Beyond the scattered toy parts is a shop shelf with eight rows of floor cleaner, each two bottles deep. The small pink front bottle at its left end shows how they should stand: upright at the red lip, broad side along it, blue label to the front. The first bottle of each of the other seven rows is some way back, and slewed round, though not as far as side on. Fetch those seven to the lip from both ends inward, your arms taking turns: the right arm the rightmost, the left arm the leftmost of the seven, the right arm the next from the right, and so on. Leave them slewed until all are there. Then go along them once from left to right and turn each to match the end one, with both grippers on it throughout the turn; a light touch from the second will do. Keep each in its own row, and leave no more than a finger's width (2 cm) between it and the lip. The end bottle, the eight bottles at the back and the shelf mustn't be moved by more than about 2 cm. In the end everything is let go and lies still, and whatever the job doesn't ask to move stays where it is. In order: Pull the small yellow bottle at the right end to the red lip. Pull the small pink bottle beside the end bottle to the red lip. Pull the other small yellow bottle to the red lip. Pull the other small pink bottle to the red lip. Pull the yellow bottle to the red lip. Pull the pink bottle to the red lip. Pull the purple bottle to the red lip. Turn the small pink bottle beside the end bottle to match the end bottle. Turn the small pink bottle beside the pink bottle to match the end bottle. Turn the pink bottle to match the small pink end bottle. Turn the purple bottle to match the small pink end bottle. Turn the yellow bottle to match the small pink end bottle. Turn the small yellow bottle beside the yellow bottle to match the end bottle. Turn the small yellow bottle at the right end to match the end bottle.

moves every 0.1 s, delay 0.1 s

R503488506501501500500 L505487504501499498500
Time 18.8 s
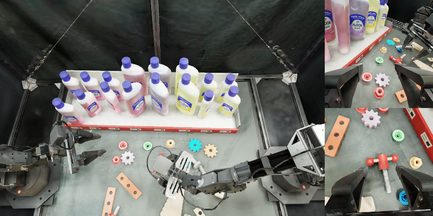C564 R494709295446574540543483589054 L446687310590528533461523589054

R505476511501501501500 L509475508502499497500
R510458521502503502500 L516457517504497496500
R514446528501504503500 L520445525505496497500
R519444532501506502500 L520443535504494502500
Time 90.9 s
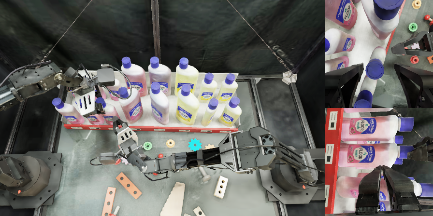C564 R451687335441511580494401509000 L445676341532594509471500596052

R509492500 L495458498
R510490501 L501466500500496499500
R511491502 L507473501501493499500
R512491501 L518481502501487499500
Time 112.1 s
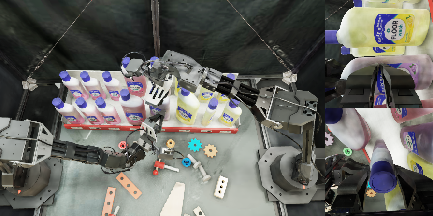C564 R492676348485598510537497593042 L499686340558513580507401511000

R499500483497478500490 L504508501
R499500484497479499490 L503507502
R500500486497479499490 L502508503
R499500488497487500490 L501508503
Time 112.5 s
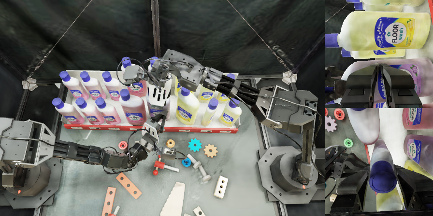C564 R492676346484599505513497599042 L501686340559512580506401511000

R498500489498494500490 L499509504
R499500490498497500490 L497509498
R498500491498497500490 L497508493
R498500491 L496508490
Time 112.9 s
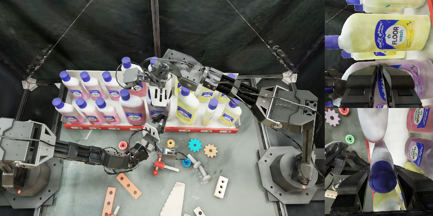C564 R492676345484599503506497600042 L501686339559512580506401511000

R499500492 L497508488
R499500495 L497509488
R500500497 L498508489
L498509488
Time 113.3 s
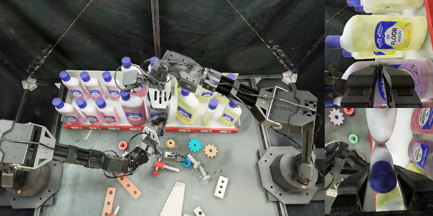C564 R491676343484599501503499600042 L501686337558512581506401511000

L499508486
R502500503 L499508487
R502500503 L500509488500502503500
R502500502 L500509491500502503500
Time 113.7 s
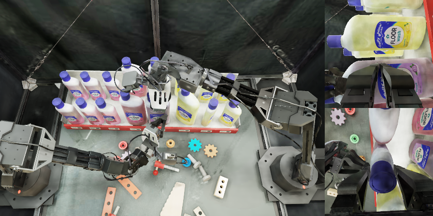C564 R491676342484599501503499600042 L500686336557512581506401511000

R502500503 L500509492500502503500
R501501503 L500509492501502503500
R501501502 L500508492501502503500
R501500502 L500508493
R501501502 L500505495
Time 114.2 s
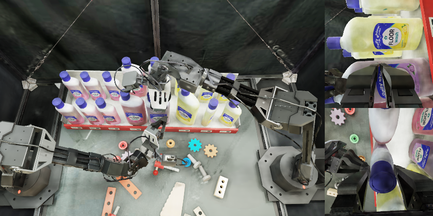C564 R491676342484599501503499600042 L500686335557513581507401511000

R501500502 L500504498
hold
hold
hold
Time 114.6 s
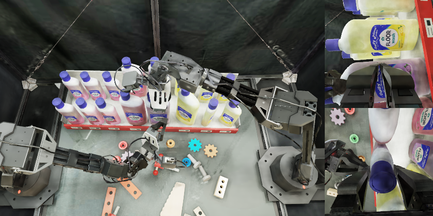C564 R491676342484599501503499600042 L500688333558513580508401510000

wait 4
R501500500500501500514
R500500501500501500512
R500500500500500500510
hold
hold
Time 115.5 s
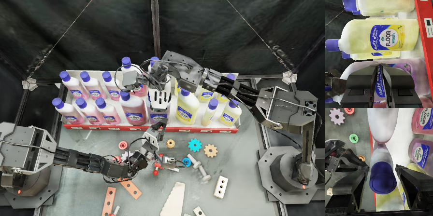C564 R491676343484599501503499600052 L500688333558513580508401510000

hold
hold
R500487499500502501500 L505500498
R500474500501504502500 L509500497
R500462500502505503500 L512499497
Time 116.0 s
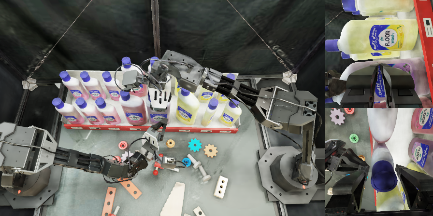C564 R491674343484599501504499600052 L501688333558514580509401510000

R501457500502505504500 L513497496
R501461499501504504500 L512498495
R506470499501507503500 L514498496
R511476500501509503500 L517497495
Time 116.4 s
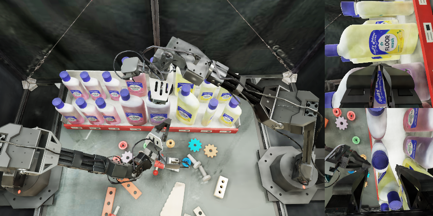C564 R492662343480598504511498599052 L504689333558513581510401510000

R520484502502514504500 L518497496
R528492502501518504500 L518497496
R534500505501520504500 L519496496
R537502506501520504500 L519496497
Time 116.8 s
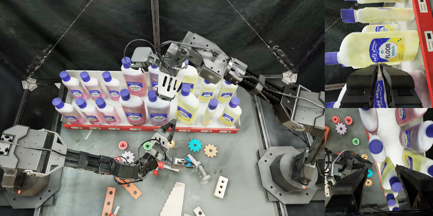C564 R499655343476597510529497596052 L509689333558514581510401510000

R537506505501520504500 L517496497
R537507504501520504500 L515496498
R530512504501517503500 L515496498
R523516503501514502500 L515496500
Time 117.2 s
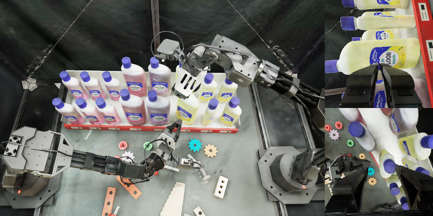C564 R512654345472595517551499586052 L514689333558514581510401510000

R515529502500508500500 L515496500
R509538501500504498500 L513496501
R505533502 L510495501
R502530502 L508496501
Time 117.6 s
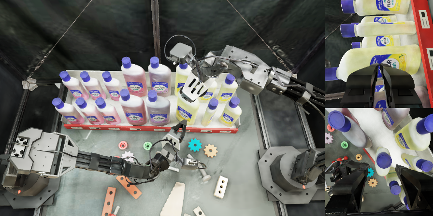C564 R517661346472594521559499580052 L518689332558514580510401510000

R501528501 L507495502
R501527501 L506495502
R501525500 L505495502
R501523501 L504495503
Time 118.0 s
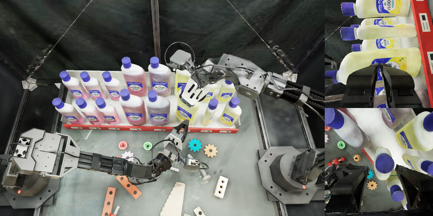C564 R517667346472594522560499580052 L519689332558514580510401510000

R501520501 L504495503
R501520501 L504495503
R501519501 L504495503
R501519501 L504494504
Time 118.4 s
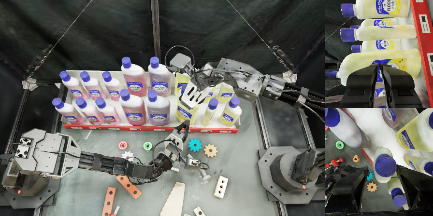C564 R517671346472593522560499580052 L520689332559514580510401510000

R501519501 L503495503
R502518501 L503494504
R501514501 L502495504
R501514500498500497500 L502495504
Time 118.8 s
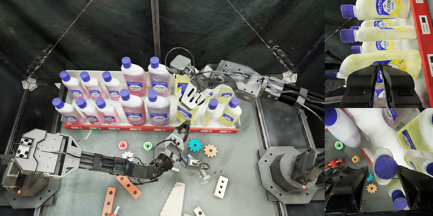C564 R517672346472593522560499580052 L521689332559514580510401510000

R502514501498500498500 L502494504
R501513500 L501495503
R501512500 L500496502
R501511500499500497500 L500498501
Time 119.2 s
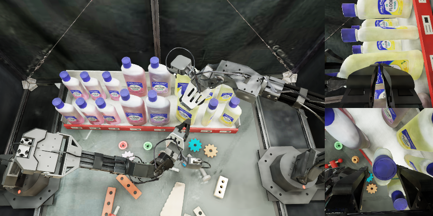C564 R517673346472593522560500580052 L521689333558514580509401510000

R500507500 L500498501
R500504500 L500498500
R501502500
L501498499
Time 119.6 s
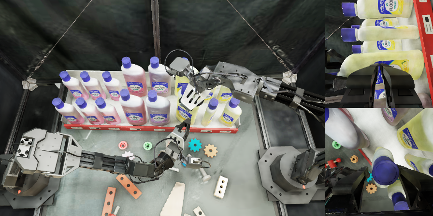C564 R517676346474594521560499580052 L521689333558514580509401510000

hold
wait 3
R500500500500500500460
R500500500500500500460
R500500500500500500460
